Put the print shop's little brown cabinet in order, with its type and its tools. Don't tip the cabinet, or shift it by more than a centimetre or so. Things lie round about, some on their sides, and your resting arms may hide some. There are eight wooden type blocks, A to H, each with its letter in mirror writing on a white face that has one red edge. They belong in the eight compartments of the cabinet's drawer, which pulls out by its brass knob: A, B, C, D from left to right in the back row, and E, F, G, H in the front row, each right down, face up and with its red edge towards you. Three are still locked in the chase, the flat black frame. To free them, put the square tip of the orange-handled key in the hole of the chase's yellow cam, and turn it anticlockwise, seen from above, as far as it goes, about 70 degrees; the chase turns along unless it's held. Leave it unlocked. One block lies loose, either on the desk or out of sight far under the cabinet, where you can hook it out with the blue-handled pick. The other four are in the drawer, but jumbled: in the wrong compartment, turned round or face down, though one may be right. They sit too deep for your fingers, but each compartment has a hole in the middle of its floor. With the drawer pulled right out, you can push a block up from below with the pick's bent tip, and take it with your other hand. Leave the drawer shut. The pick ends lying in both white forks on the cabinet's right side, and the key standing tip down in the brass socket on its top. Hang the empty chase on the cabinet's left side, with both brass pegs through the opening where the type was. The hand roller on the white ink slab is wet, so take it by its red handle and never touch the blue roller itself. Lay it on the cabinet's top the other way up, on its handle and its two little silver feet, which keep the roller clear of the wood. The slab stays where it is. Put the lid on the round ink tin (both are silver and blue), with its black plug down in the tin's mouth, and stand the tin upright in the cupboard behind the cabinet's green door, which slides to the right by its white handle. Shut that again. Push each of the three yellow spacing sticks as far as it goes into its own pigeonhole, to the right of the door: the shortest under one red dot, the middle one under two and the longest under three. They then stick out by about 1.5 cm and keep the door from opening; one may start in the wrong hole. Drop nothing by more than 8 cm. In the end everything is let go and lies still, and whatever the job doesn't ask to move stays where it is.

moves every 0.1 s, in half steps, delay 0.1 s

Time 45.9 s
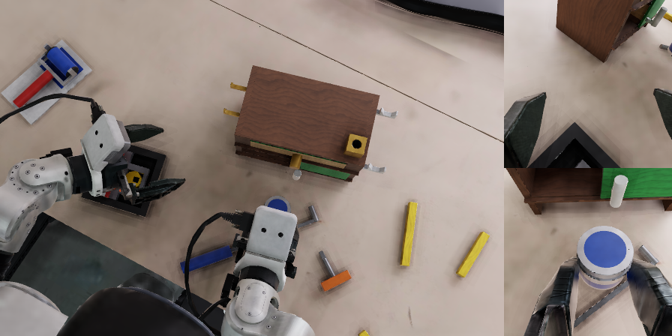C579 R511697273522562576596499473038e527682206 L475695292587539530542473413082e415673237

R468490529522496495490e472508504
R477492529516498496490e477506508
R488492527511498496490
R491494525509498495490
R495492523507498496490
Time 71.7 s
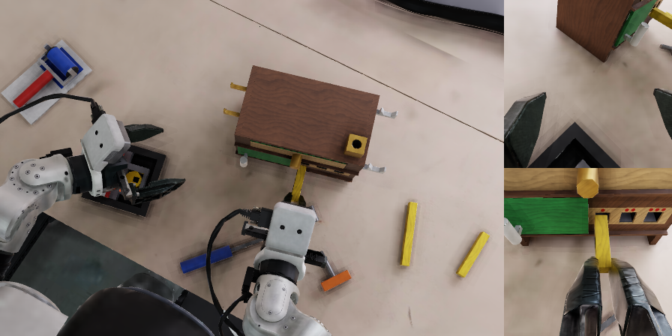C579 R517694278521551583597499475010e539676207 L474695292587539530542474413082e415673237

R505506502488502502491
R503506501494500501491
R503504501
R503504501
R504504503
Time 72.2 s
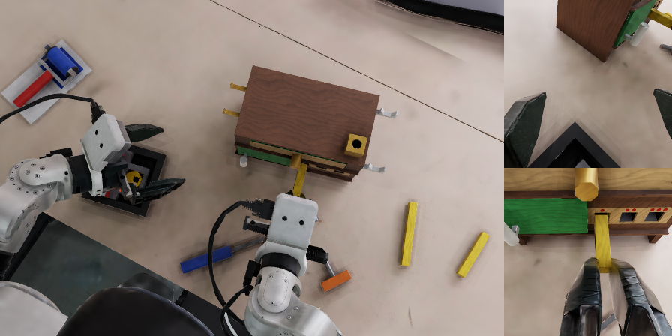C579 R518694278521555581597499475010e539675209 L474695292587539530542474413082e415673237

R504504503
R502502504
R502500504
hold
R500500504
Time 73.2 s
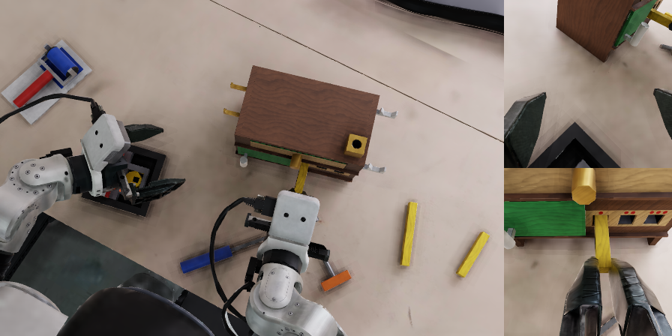C579 R518695279522555580597499475010e539675210 L474695292587539530542474413082e415673237

hold
R501500502
R502500504
hold
hold
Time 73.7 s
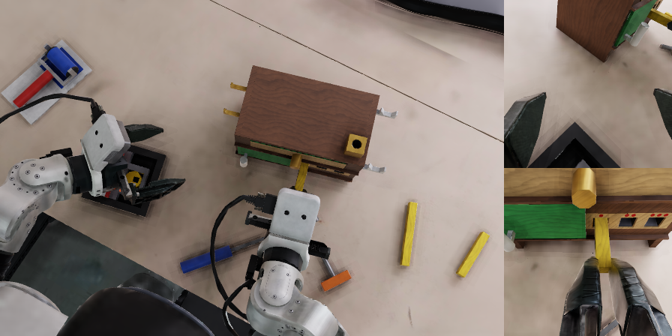C579 R518695280522555580597499475010e539675210 L474695292587539530542474413082e415673237

R500500504
R501500506
R503500510
R502500512
R503500510
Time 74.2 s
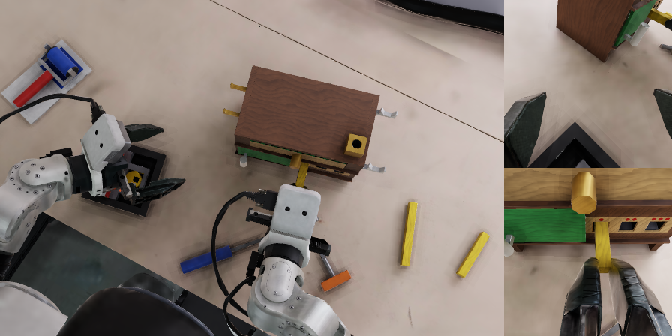C579 R519694281522555580597499475010e539675211 L474695292587539530542474413082e415673237

R504502511
R503500514
R504500511
R504500511
R503500514
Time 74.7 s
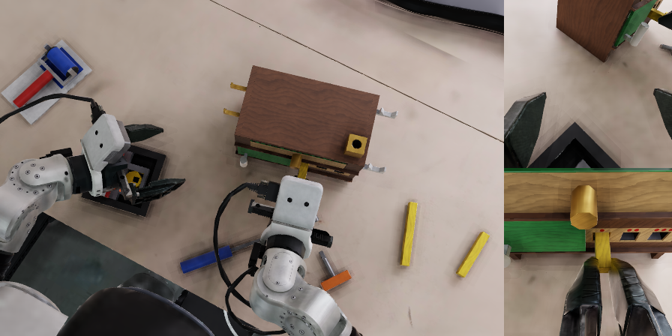C579 R519695284522556580597498475010e539674213 L474695292587539530542474413082e415673237

R500500500
R500500500
hold
hold
hold
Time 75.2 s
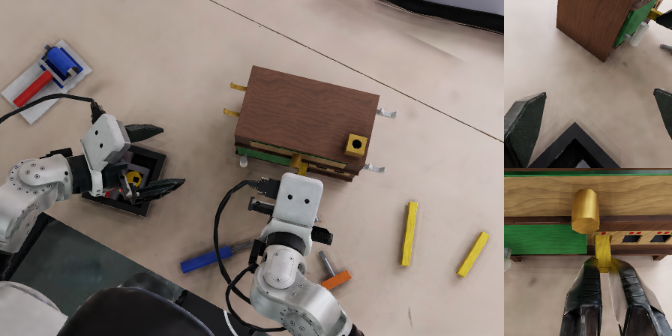C579 R519695284521556580597499475010e539674214 L474695292587539530542474413082e415673237

R499500498
R497500495
R498500501
R500498509
R503500514
R504500516
R500500500
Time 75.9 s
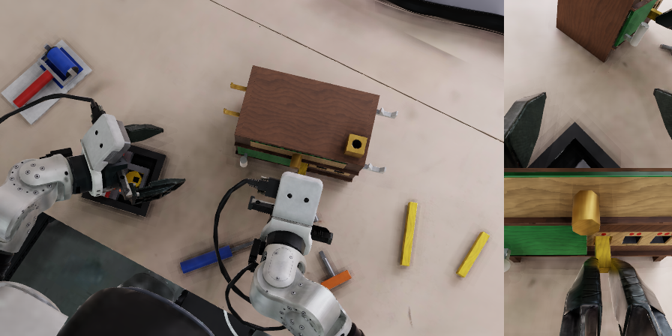C579 R519695285522556580597498475010e539674214 L474695292587539530542474413082e415673237

R500500500
hold
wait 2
R499500498
hold
R498500501
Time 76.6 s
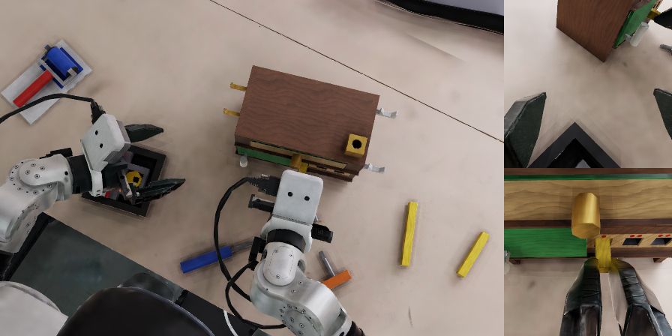C579 R519695285522556580597499475010e539674215 L474695292587539530542474413082e415673237

R498500505
R500500509
R502500512
R504500511
R503500510
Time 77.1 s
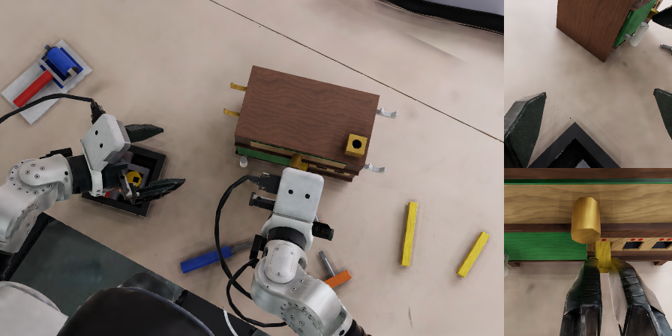C579 R520695286522556580597498475010e539674215 L474695292587539530542474413082e415673237

R500500500
R500500500
hold
hold
R500500500500500500522
R500500500500500500522
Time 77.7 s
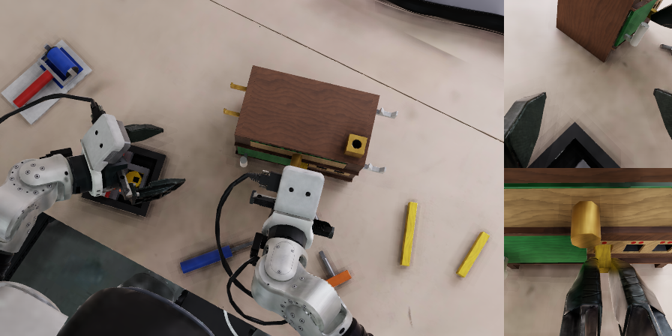C579 R520695286522556580597499475012e539674215 L474695292587539530542474413082e415673237

R502500499500500500517
hold
hold
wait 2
R501498493
R497498486
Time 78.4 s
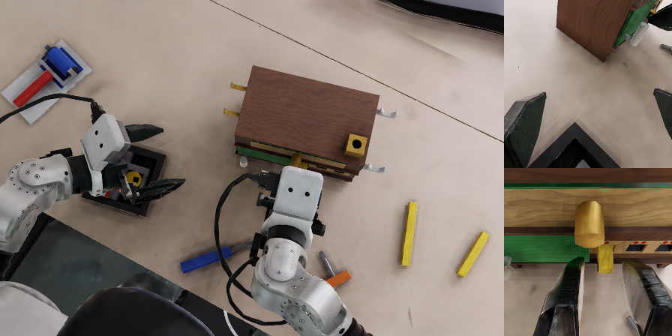C579 R519695286521556580597499476031e539674215 L474695292587539530542474413082e415673237

R496496480
R496496477
R499494469
R501492461500502500500
R529486466506506506500
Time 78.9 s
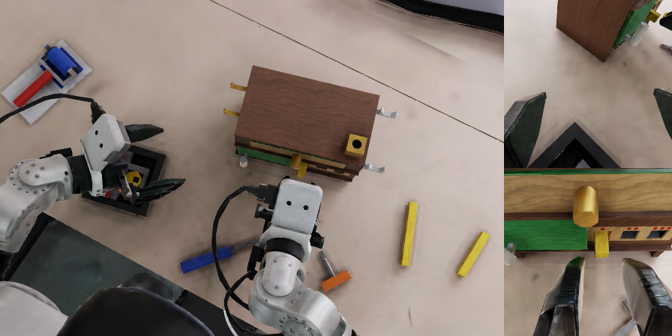C579 R519694281522555580597499475031e540674210 L474695292587539530542474413082e415673237

R556480476510512510500
R576474486514516513500
R576474486514514513500
R579478482512514509500
R581480481511516508500
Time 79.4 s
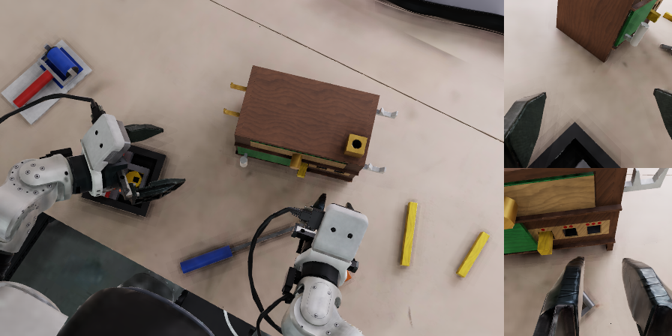C579 R532691275526552581594506466031e544670200 L474695292587539530542474413082e415673237

R578486476510516506500
R579492470508516502500
R582496467506516499500
R580498463504514495500
R580502459502514495500
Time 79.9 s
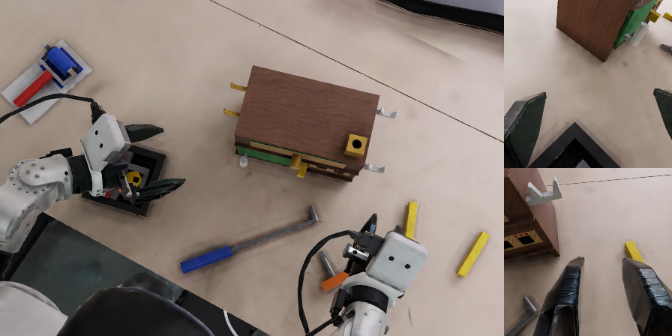C579 R548690268533550580589511456031e547663188 L474695292587539530542474413082e415673237

R579504457501514493500e492476456
R579506457500512491500e490480460
R576508456499512489500
R571508459498510488500
R556504469499508489500
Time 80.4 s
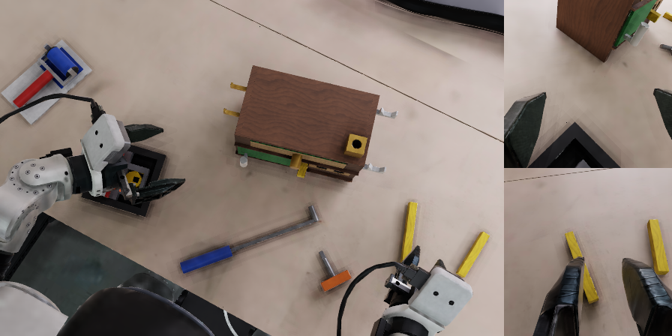C579 R563694257542550576585507448031e545658179 L474695292587539530542474413082e415673237

R548508479497506490500
R541514484497504490500
R537518484496504493500
R531516485496504493500
R525516487495504496500
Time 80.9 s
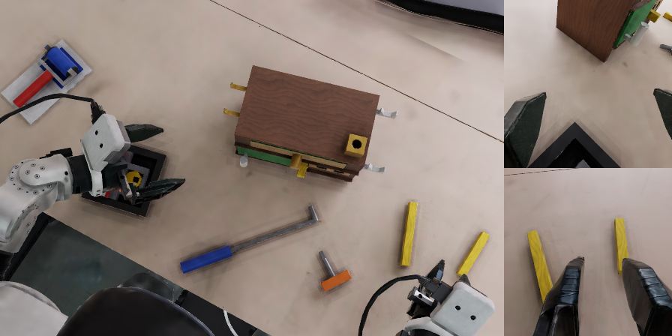C579 R570697254546549574584503446031e545657177 L474695292587539530542474413082e415673237

R524514489497504495500
R522512490
R522510490
R522508490498502496500
R519506492
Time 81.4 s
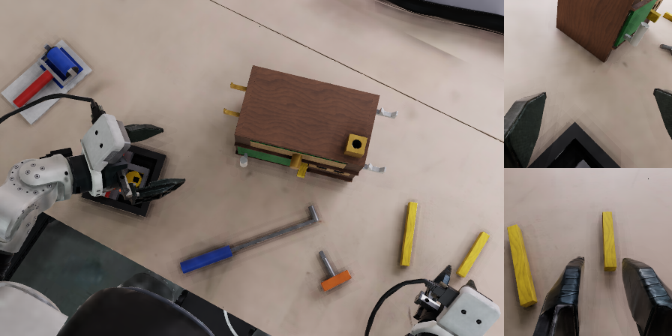C579 R573699252547549573583501445031e544658177 L474695292587539530542474413082e415673237

R513504495
R510500497
R509500495
R509500495
R509500495
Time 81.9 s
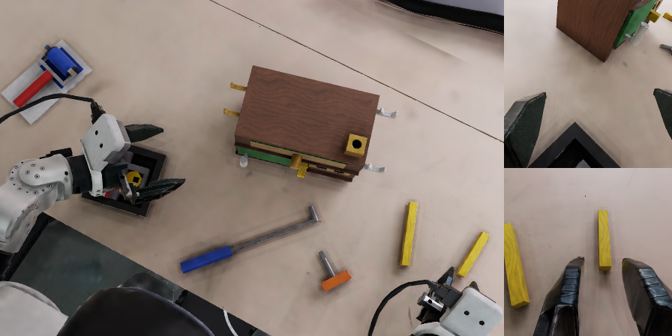C579 R574700252548550573583501444031e544658177 L474695292587539530542474413082e415673237

R507500496
R504500498
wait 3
R505508504499502498500
R508516507
R508520510
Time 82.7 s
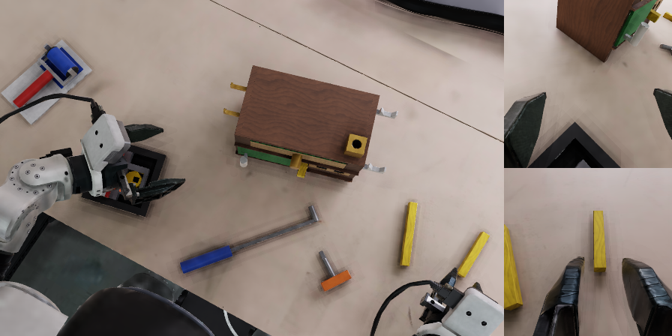C579 R576701252549549572583500444031e544659178 L474695292587539530542474413082e415673237

R503518505
R499514507
R500514509
R501516511
R500518509
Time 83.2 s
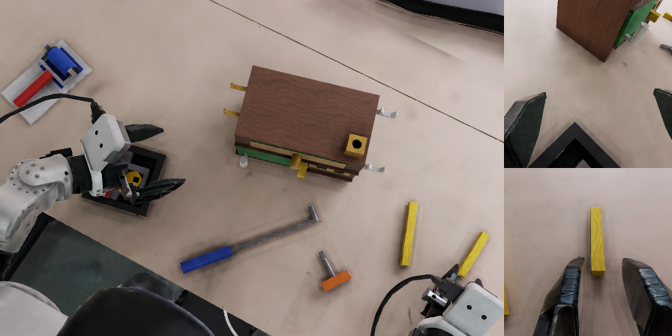C579 R577704253550549571582499443031e544661180 L474695292587539530542474413082e415673237

R500516509
R499508507
R497504506
R496500505
R496500505
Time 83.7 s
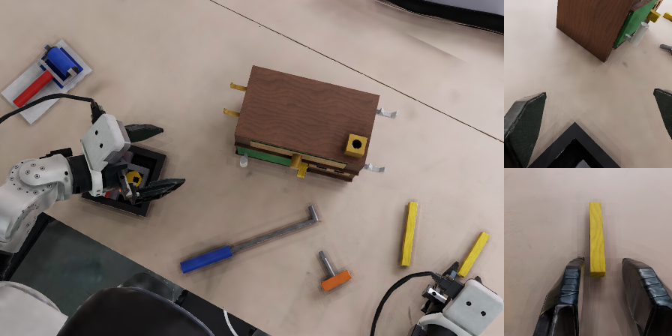C579 R578706254550550571582499443031e544663181 L474695292587539530542474413082e415673237

R496500505
R496500505
R496500505
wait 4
R500500500500500500470
R500500500500500500470
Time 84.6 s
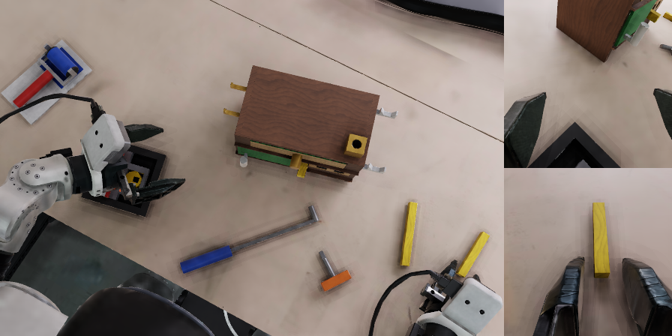C579 R577706254549550571582499443018e544663181 L474695292587539530542474413082e415673237

R500500500500500500483
R500500500500500500491
R500500500500500500491
R500500500500500500491
R500488500
R500476500
R497464499
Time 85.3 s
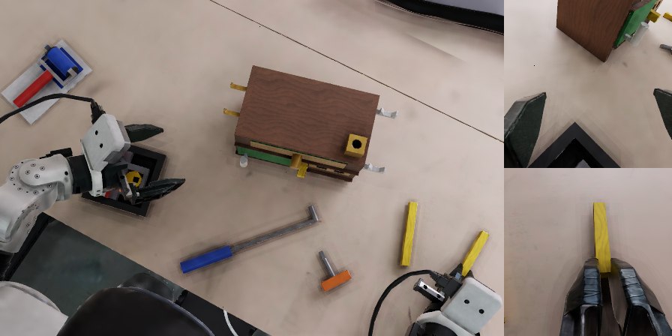C579 R577705255549549572583499444010e544662181 L474695292587539530542474413082e415673237

R494460497
R464464497498494501491
R440470499500490500491
R430476502501488502491
R427480504501488502491
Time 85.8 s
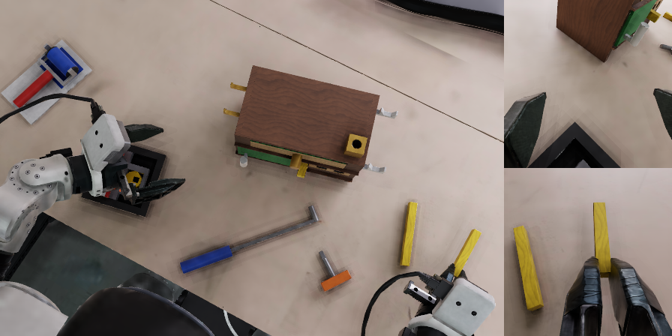C579 R570698255546549574585499447010e545658178 L474695292587539530542474413082e415673237

R421484502500486500491
R423490501498488501491
R421492505497486499491
R418496508498486501491
R421498509498486501491
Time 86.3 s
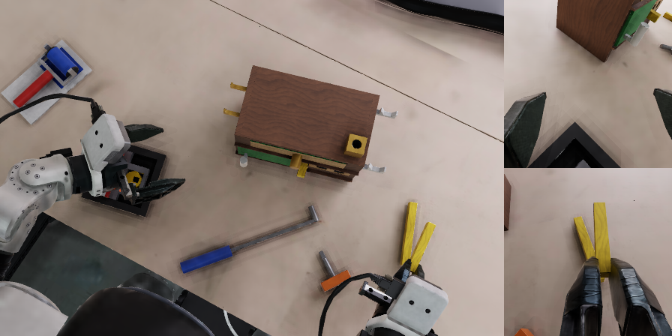C579 R554694256539549578589499455010e544658177 L474695292587539530542474413082e415673237

R420500512498486501491
R417502516498484501491
R420504516498484501491
R421508518496484500491
R424510519496484500491
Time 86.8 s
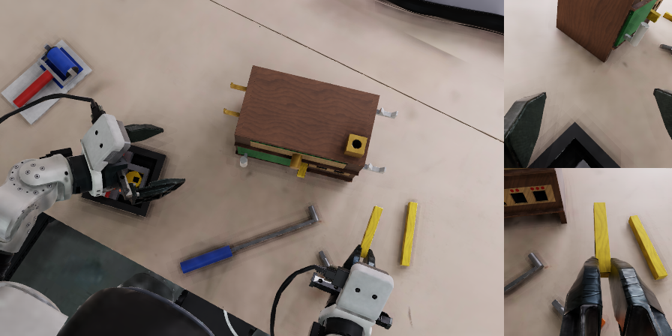C579 R538693261531548582593500464010e542665181 L474695292587539530542474413082e415673237

R428512519496486500491
R448514510496490500491
R462510514496492500491
R473510517496492500491
R474510519496494502491
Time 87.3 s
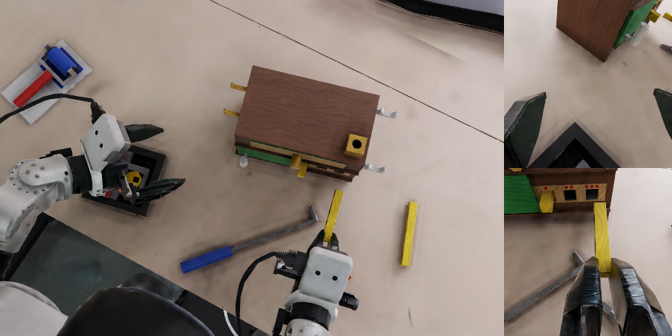C579 R528693266526548584596499471010e540672188 L474695292587539530542474413082e415673237

R477514512495494503491
R478512510496494502491
R481510511496496502491
R481510511496496502491
R481508511496496502491
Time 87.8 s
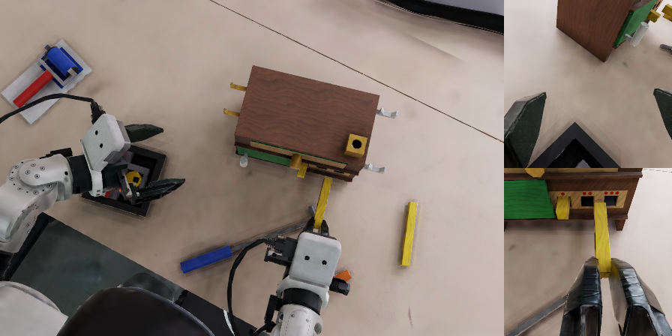C579 R524694270523548585596499474010e539674193 L474695292587539530542474413082e415673237

R483508507496496502491
R486508503
R488508500
R490506499
R490504499
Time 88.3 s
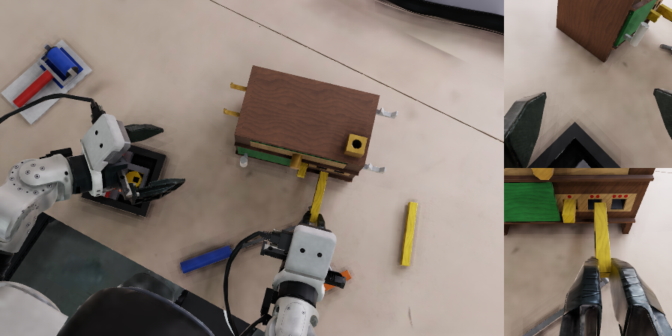C579 R523694272523548585597499474011e538675195 L474695292587539530542474413082e415673237

R490504499
R490504499
R492504498
R496502497
hold
hold
